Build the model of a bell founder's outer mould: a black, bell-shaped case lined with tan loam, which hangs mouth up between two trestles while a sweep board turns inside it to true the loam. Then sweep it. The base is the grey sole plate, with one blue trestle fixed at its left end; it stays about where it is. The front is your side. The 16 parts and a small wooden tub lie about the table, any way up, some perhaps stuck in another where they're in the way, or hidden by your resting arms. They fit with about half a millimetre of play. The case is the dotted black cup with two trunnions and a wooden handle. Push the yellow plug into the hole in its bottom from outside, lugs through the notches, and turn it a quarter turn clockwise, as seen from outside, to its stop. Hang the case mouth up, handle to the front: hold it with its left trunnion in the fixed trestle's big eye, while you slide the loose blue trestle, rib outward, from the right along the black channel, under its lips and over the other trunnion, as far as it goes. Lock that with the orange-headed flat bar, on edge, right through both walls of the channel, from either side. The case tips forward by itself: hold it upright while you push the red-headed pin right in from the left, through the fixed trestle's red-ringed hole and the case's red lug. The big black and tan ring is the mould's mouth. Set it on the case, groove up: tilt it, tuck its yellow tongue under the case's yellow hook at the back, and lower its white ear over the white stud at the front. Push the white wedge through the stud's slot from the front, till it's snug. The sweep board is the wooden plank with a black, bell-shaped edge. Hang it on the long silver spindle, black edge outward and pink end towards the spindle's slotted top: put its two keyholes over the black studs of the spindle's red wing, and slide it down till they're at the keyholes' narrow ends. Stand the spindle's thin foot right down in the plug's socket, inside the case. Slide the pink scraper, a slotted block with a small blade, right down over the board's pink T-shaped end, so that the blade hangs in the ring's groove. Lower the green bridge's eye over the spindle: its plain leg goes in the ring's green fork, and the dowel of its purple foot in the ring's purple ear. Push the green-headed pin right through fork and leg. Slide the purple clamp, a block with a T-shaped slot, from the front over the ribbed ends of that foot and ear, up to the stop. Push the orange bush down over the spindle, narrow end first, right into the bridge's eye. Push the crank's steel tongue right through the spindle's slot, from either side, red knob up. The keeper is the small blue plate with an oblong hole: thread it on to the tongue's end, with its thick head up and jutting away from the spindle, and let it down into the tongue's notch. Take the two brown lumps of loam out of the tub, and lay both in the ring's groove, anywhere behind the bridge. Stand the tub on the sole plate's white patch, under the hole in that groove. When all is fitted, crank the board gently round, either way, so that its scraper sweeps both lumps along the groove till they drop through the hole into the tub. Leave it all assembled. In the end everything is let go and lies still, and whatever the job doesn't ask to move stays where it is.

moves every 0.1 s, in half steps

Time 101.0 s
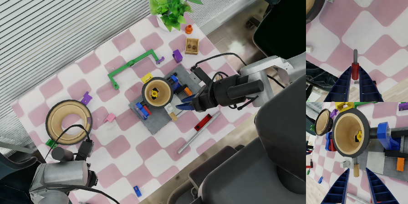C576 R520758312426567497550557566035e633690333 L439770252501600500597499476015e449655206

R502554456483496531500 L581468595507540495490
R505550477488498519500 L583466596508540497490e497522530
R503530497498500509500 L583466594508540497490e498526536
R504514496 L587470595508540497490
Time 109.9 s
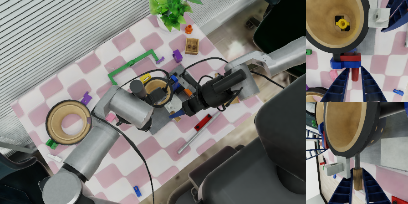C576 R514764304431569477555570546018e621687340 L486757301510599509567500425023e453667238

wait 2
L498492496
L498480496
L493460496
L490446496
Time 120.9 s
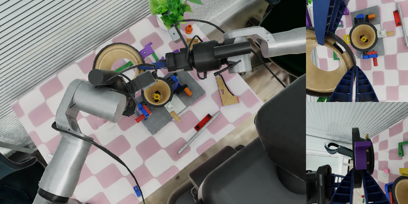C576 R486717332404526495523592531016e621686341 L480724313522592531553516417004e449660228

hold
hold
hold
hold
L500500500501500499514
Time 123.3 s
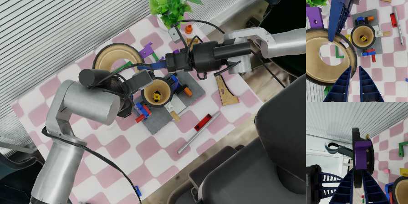C576 R486717332403525495522592531016e622686341 L478715311523592532553516417016e449656225

R528508493489496501490 L496504496
R556524486479494500490 L496504496
R577532478469494502490 L496504496
R595542475465492500490 L496504496
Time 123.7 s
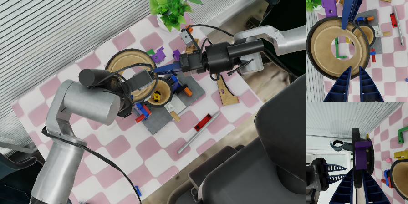C576 R498720328403520486519597514016e628678343 L478715311523592532553516417016e449656225

R601544472462492501490 L496504496
R597546480466492499490 L497504497
R588548480469492499490 L499504499
R559546494477494498490
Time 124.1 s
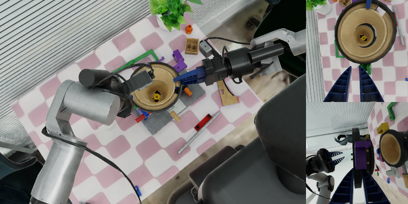C576 R516727324404514476517598490016e632672344 L478715311523592532553516417016e449656225

R534546504484496499490
R510532507493498499490
R497524506
R496510502
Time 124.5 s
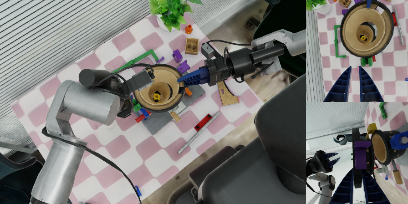C576 R518732325404514475518597485016e631674344 L478715311523592532553516417016e449656225

R500506497
R503504497
R503504497
R501504499
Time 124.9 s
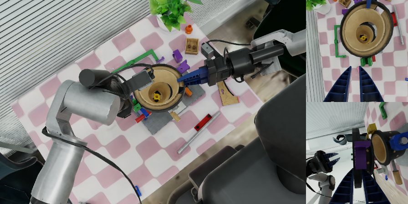C576 R518733325404514474518597485016e631674344 L478716311523592532553516417016e449656225

R500504497
R501504496
R501504496
R501504496
R501504496
R501504496
R501502496
R501502496
R501504499
R501504499
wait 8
R504494496
R507486490
R505488494
R501494501
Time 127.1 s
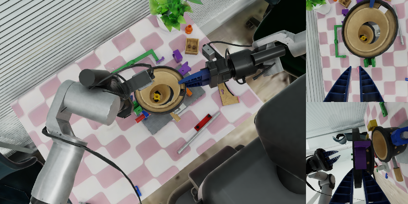C576 R519731323404514474518597485016e631673344 L478716311523592532553516417016e449656225

R496504507
R492510512
R493506510
R497500503
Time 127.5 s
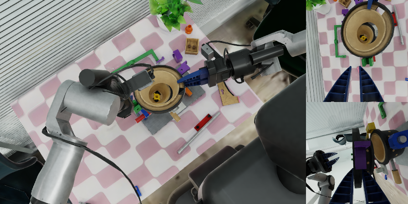C576 R518733325404514474518597485016e630674344 L478716311523592532553516417016e449656225

hold
hold
R499506501
R501514501500502503490
R503520503
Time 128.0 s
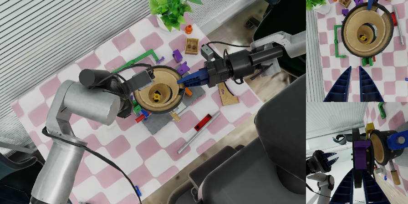C576 R518735325404513475517597485016e630676343 L478716311523592532553516417016e449656225

R503520503
R497510506
R495506509
R493500507
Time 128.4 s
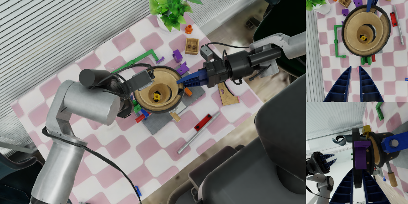C576 R517737326404513475517597485016e629678343 L478716311523592532553516417016e449656225

R497498503
hold
hold
R499500504499500501490
R496500507
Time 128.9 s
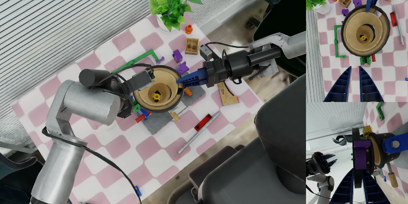C576 R517737326404512475517597485016e628678343 L478716311523592532553516417016e449656225

R495502509
R495500506
R495500506
R495502506
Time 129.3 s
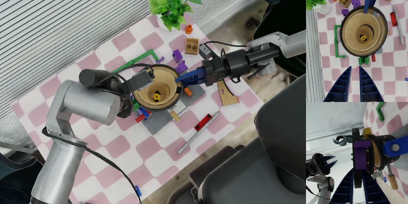C576 R516737327404512475517597484016e627678343 L478716311523592532553516417016e449656225

R493502507
R493500507
R496500507
R496502507
